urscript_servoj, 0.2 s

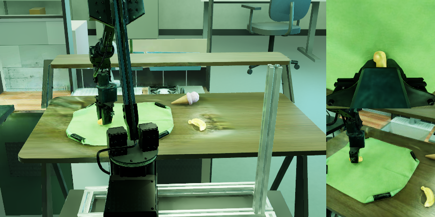R joints 16 22 18 2 51 71, 311 93 22, -2 0 -100, -83 -55 1, 18. Camera -663 -38 445, 93 -3 -38, -3 -100 0
servoj([0.2862, 0.3849, 0.3190, 0.0290, 0.8885, 1.2443])
rq_move(171)

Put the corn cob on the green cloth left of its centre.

servoj([0.3325, 0.3860, 0.2059, 0.0249, 0.9716, 1.2971])
rq_move(255)
